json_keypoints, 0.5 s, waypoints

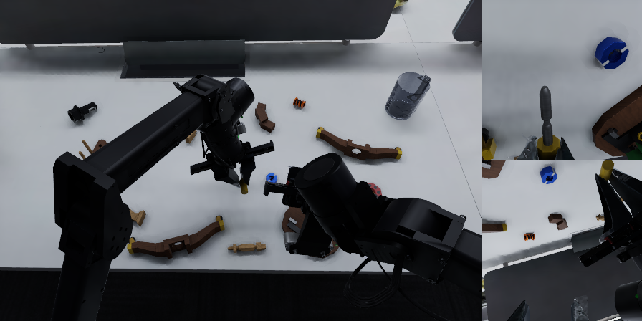R 291 -93 208, 75 16 -65, 3 96 27, 30. L 360 15 73, -14 -26 -96, 15 -96 23, 13. Camera 4 4 707, 54 2 -84, -1 -100 -3
{"right": {"points": [201.3, -112.3, 285.7, 290.2, -116.7, 201.5, 291.5, -68.7, 215.1]}, "left": {"points": [376.2, 45.2, 188.3, 362.2, -1.5, 77.4, 357.2, 30.6, 69.6]}}

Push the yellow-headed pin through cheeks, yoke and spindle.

{"right": {"points": [290.8, -95.6, 235.9, 377.2, -58.6, 157.1, 379.8, -23.0, 192.9]}, "left": {"points": [422.5, 79.8, 175.5, 418.3, 4.0, 82.0, 400.3, 12.0, 78.5]}}
